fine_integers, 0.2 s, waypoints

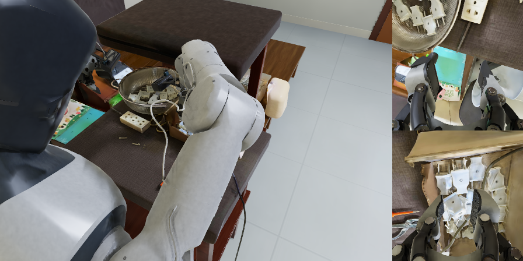R 519 -11 86, 11 23 -97, 98 -17 7, 38. L 458 284 151, 29 -22 -93, -95 -15 -26, 52. Camera -81 -367 714, 62 33 -71, 47 -88 0
51863,-1089,8562,-22976,-19543,-3543,3837,45761,28383,15081,-22915,20312,-5800,5250

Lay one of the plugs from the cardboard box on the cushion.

52082,-635,8139,-22787,-19726,-3535,3912,45771,28358,15099,-22789,20350,-5873,5267
